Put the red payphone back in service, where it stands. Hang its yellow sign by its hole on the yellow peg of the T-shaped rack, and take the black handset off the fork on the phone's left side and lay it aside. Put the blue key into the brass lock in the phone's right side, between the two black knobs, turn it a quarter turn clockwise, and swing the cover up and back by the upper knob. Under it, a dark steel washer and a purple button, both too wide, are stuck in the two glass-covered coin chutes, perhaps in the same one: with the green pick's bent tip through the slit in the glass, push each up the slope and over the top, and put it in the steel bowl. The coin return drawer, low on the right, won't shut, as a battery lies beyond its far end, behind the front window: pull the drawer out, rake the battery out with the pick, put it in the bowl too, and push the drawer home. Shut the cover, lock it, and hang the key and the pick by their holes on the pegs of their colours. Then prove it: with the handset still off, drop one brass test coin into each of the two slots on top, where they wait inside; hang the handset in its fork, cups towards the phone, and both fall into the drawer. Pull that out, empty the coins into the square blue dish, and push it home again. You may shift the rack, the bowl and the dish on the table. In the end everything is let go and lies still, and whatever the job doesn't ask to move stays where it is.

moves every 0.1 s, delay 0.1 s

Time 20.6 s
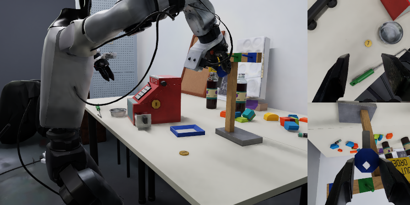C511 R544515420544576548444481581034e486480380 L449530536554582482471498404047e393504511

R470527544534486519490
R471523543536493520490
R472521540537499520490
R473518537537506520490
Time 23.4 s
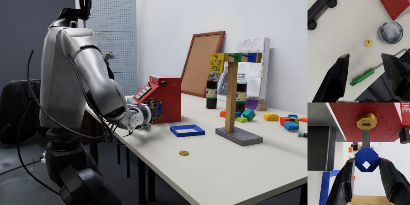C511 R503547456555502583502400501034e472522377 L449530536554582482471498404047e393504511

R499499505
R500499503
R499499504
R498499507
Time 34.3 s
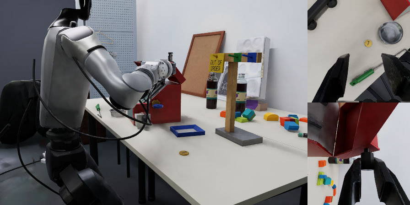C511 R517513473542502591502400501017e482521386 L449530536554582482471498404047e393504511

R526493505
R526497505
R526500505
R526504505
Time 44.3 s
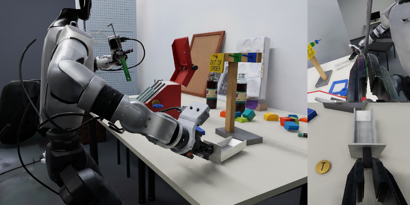C511 R529559387566550556564503423012e457512364 L468500476519489402406526479003e410511516

R499503494 L509463467472512492497
R499503494 L508467471476511494497
R499503494 L504480483486507497497
R499503495 L500490493494503498497
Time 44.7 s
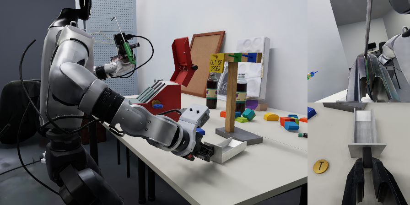C511 R530560386566549557564502424012e457513365 L472486463503451413406528482003e423522511

R499503495 L498495499
R499503497 L497495499
R499502497 L497495499
R499502498 L497495499
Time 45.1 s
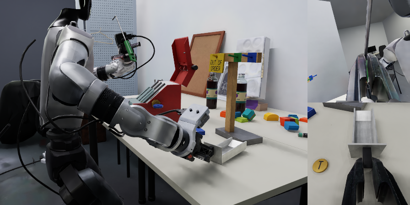C511 R530560386566549557564501424012e457513365 L472486462502449414406528481003e425523510

R499502498 L498496499
L498498499
hold
hold
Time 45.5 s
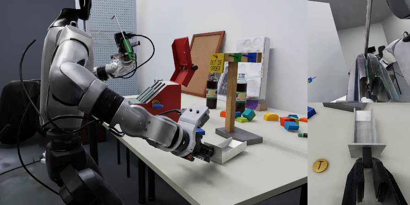C511 R530560386566549557564501424012e457513365 L472485462501449414406529482003e425523510

hold
hold
R500500500500501501522
R500500500500500501522
R501497502500499499516
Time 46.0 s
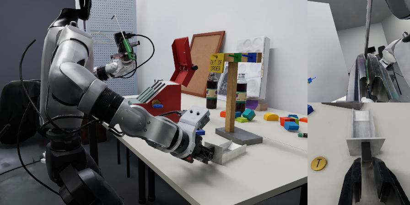C511 R529561385566551555563502423017e457513365 L472485462501449414406529482003e425523510

R504493504501498497500
R503495503
R502496502
hold
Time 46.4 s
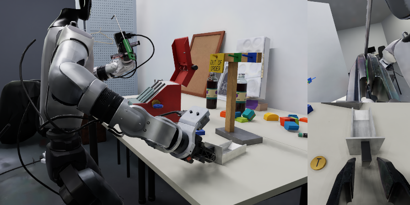C511 R529561385566551555563502422032e457512364 L472485462501449414406529482003e425523510

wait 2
R491485496501499500500
R482470491502498500500
R476457512509488501500
R476452536517479501500
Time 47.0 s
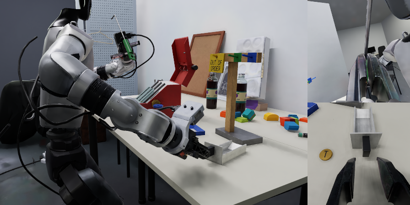C511 R524557383563553557566503425032e454507362 L472485462501449414406529482003e425523510

R475451549522474501500
R472454549522473503500
R470456548521473504500
R468457547521473505500
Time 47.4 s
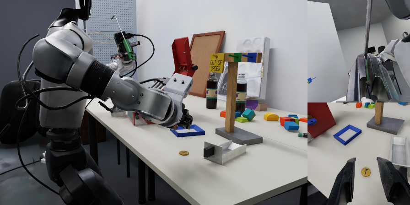C511 R515540399539537584585520452032e453501360 L472485462501449414406529482003e425523510

R467457547521473505500
R468457546521473505500
R467458546521472505500
R466460545520472507500
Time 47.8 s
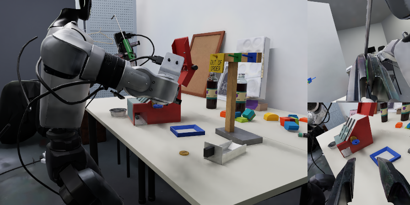C511 R504525416505515599595530490032e458500361 L472485462501449414406529482003e425523510

R465461544520472508500
R465462544519472508500e524517513
R465463543519472508500
R465465543518472509500
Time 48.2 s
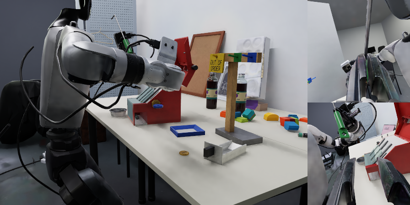C511 R493509434470490595590530532032e467504365 L472485462501449414406529482003e425523510

R468469538516474509500
R472473534513476509500
R483486520507486506500
R492496509502493504500
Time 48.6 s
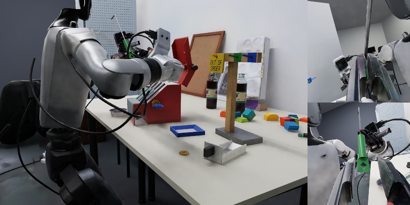C511 R483497447444469577574525563032e477512374 L472485462501449414406529482003e425523510

R498501502499498503500
R498499501
R499498501
R499497501
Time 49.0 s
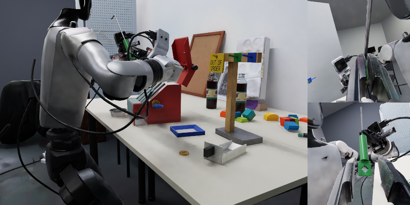C511 R482497448443468576571527565032e479513375 L472485462501449414406529482003e425523510

R499498501
hold
hold
hold
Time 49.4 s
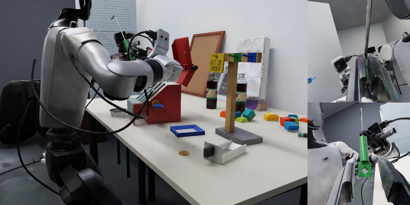C511 R482497449443468575570527565032e479513376 L472485462501449414406529482003e425523510

R493496508500499501500
R488493514500498501500
R487493514499497502500
R489495512499498502500
R491496510
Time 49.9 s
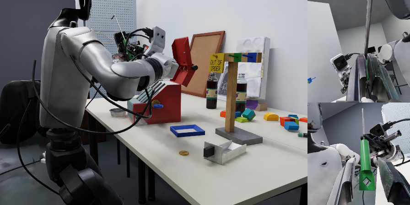C511 R478495453441467574569528567032e480514378 L472485462501449414406529482003e425523510

R491496509
R493497507499499500500
R494498506
R495498506
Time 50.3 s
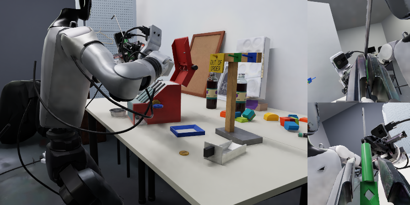C511 R476493456441467574568529567032e481514379 L472485462501449414406529482003e425523510

R495498506
R495498506
R496498504
R497499502
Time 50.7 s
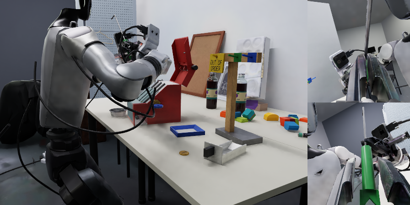C511 R474492458441467574568529568032e482515380 L472485462501449414406529482003e425523510

hold
hold
hold
hold
R501500501500500500468
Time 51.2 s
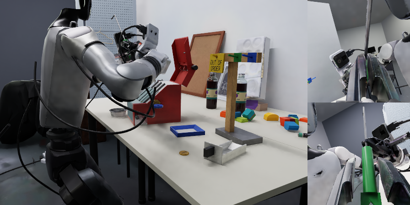C511 R474492458441467574568529568032e482515381 L472485462501449414406529482003e425523510

R501501501500500500468
R501501501500500500482
R500501500501500500485
R500501500501500500485
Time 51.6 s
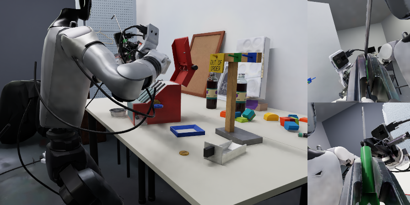C511 R474492459441467574568530567016e482515381 L472485462500449414406529482003e425523510

R500500500500500500485
hold
hold
L501500501500500500540
L501500501500500500540
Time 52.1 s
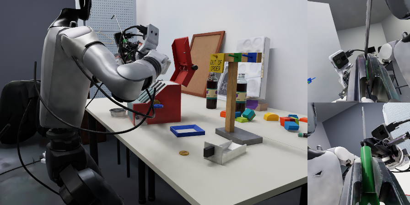C511 R474492459441467573567530568016e482515381 L472485462500449414406529482003e425523510

L500499500500500500530
L499499500500500500510
hold
hold
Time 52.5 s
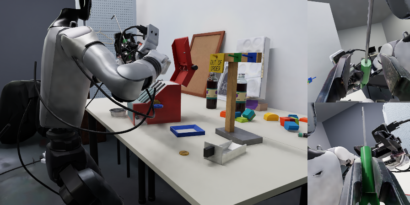C511 R474492459441467574567530568016e482515381 L472485462501449414406529482043e425523510

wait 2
L501509515501500501500
L501518530502500501500
L511520532512494509500
L519517525521489516500
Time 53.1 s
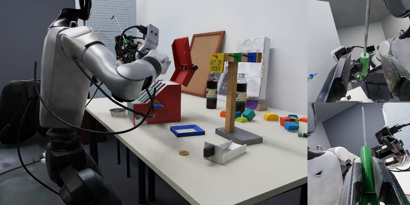C511 R474492459441467574567530568016e482515381 L472488468502452413405527482043e423521511

L521523523526485521500
L521529525525484522500
L518536533525482521500
L516538538525481521500
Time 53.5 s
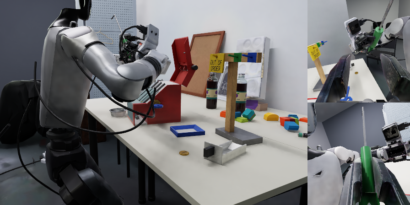C511 R474492459441467574567530568016e482515381 L479497476525484405404511473043e418510517

L512539545526479521500
L508539550525478521500
L503534556525477519500
L499531560524477518500
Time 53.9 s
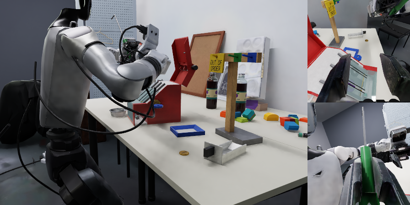C511 R474492459441467574567530568016e482515381 L482510491547523414412500452043e413501519

L496524557522478516500
L494518553519480513500
L496509534512487507500
L498504518506493503500
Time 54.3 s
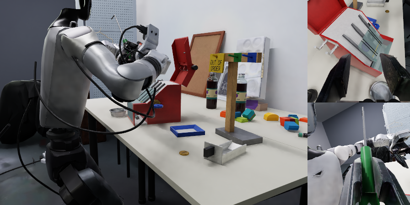C511 R474492459441467574567530568016e482515381 L481518508557551436425500434043e410493518

L499501508502497501500
L499500506
L499500506
L499500505
L500500505
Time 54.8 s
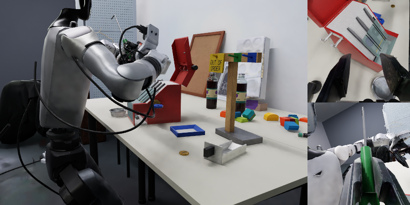C511 R474492459441467574567530568016e482515381 L481519510558554439427501431043e409492518

L500499503
L501499502
hold
hold
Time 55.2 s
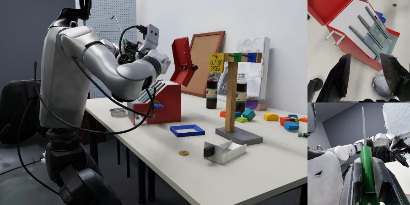C511 R474492459441467574567530568016e482515381 L481519511559555440428501430043e409492518

hold
hold
R507517495498506487490
R513533490496513474490
R518544486494517465490
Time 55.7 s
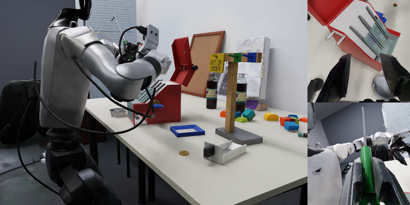C511 R474493458441469574569529567016e482514380 L481519511559555441428502430043e409492518

R518543486494517463490
R519542486494517461490
R519542485494517461490
R519542485494517461490
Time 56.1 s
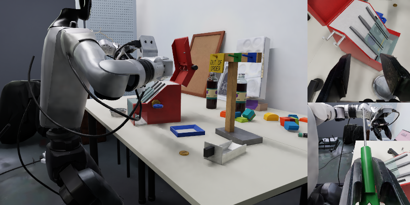C511 R481512452454503589589497546016e474512371 L481519511559555440428501430043e409492518

R520542485494517460490
R520541485494516461490
R519540486494516462490
R517535487494514467490
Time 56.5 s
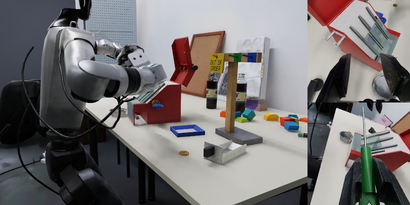C511 R487525447478524594589465530016e466512367 L481519511559555440428501430043e409492518

R514530489494511472490
R508518493497506483490
R503510496498503492490
R499504498
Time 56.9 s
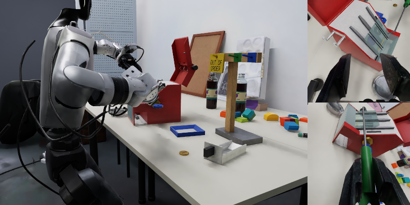C511 R493536443502534594576438521016e458515366 L481519511559555440428501430043e409492518

R498503499
R498502500
R498502499
R498502499
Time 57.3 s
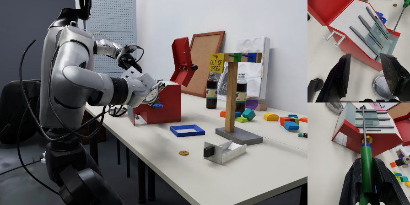C511 R493536443503534594575437520016e458515366 L481519511559555440428501430043e409492518

hold
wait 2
R501501500
R502502500
R503503499
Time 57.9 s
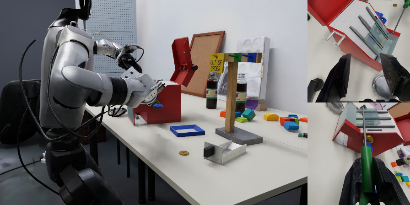C511 R493537442503535594575437520016e458515366 L481519511559555440428501430043e409492518

R503505499
R502504499
R501503500
R500503500
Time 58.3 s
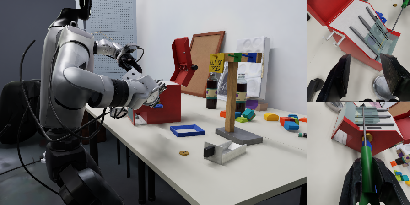C511 R494537442504534594575437520016e458516366 L481519511559555440428501430043e409492518

R501504501
R502504501
R502505501
R503506501
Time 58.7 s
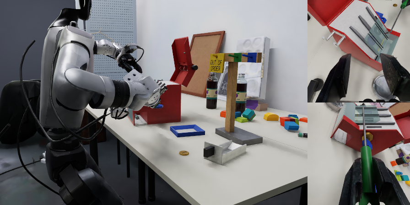C511 R495538442504534594575437520016e459516366 L481519511559555440428501430043e409492518

R504508502
R503506501
R502507501
R502507502
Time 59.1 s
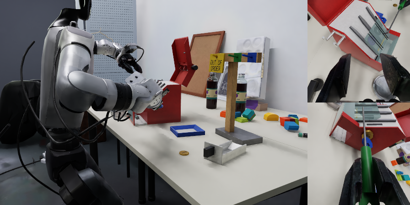C511 R496540443504534594575437520016e460518368 L481519511559555440428501430043e409492518

R502506502
R501504501
R500502500
hold
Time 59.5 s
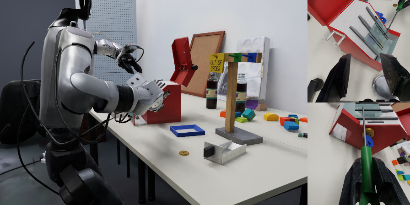C511 R497541443504534594575437520016e460519368 L481519511559555440428501430043e409492518

hold
R502498502
R505494503499501500490
R509491504
R513488504
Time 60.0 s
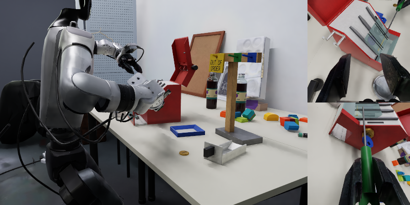C511 R497541444503535594575437521016e461518369 L481519511559555440428501430043e409492518

R516486505
R518483506503503500490
R518482506503503500490
R518482506503503500490
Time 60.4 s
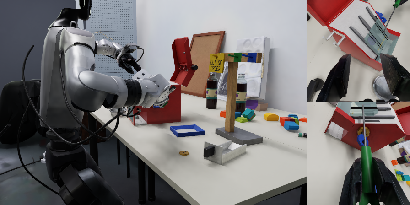C511 R501538445502539592575439524016e465518370 L481519511559555440428501430043e409492518

R519482507504503499490
R517483506504502499490
R516484505504502500490
R517482506505503500490
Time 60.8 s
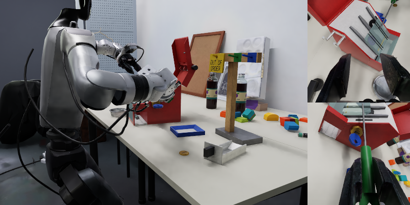C511 R505535446502539592575439524016e469517371 L481519511559555440428501430043e409492518

R514484505503502500490
R512488503
R512492501
R513491501
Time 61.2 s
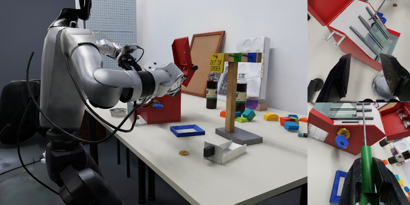C511 R510530448504535593575437521016e472517373 L481519511559555440428501430043e409492518

R512492502
R511493501
R510495501
R509495501
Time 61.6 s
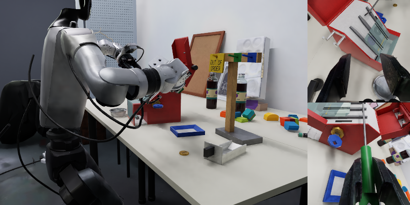C511 R513528449504536593575438521016e475516374 L481519511559555440428501430043e409492518

R509495501
R510494502
R508495501
R506497500
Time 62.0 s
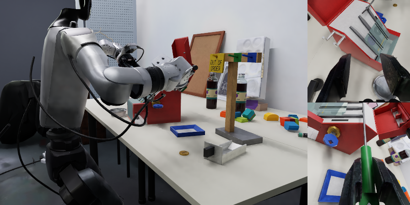C511 R516527449503536593575438521016e477516376 L481519511559555440428501430043e409492518

R504498499
R504498499
R503498500
R503498500
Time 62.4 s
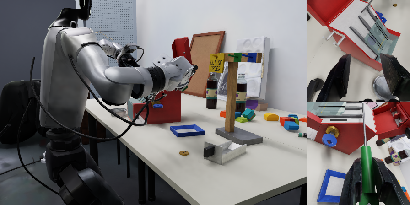C511 R516527449504536593575438521016e477516376 L481519511559555440428501430043e409492518

R502498500
R501498500
hold
hold
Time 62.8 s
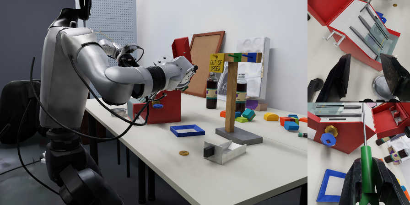C511 R517527449504536593576438520016e477516376 L481519511559555440428501430043e409492518

hold
R495490498
R489482497
R477489494
R468500492501500499490
R459517490500501498490
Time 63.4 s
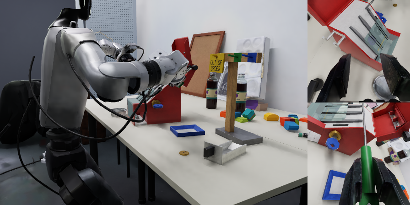C511 R512524447504537593576439521016e474513372 L481519511559555440428501430043e409492518

R455526490500501496490
R458528492499500495490
R464524494500500495490
R478513497500499496490
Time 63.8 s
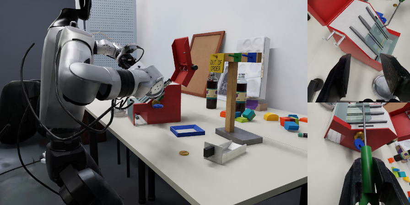C511 R497534443507538592577439519016e461513366 L481519511559555440428501430043e409492518

R489505499
R496501501
R497502500
R497502500
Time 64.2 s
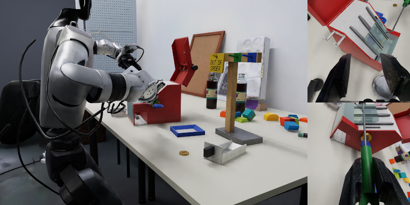C511 R494536443508538592575437520016e457514365 L481519511559555440428501430043e409492518

R497502500
R497502500
R497502500
R498501500
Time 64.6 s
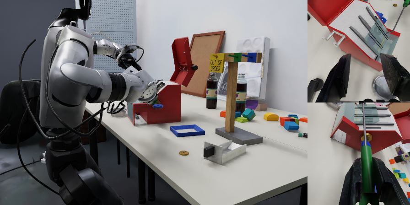C511 R493536443508538592574436520016e457514365 L481519511559555440428501430043e409492518

hold
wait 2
R501502500
R502504499
R504505498
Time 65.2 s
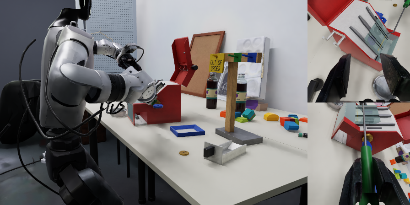C511 R493536443507538592575437520016e457514365 L481519511559555440428501430043e409492518

R504505497
R503503498
R502502499
R502502500
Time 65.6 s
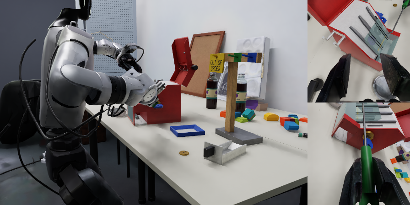C511 R494538442507538592575437520016e457514365 L481519511559555440428501430043e409492518

R503503501
R504504501
R504504501
R504506501
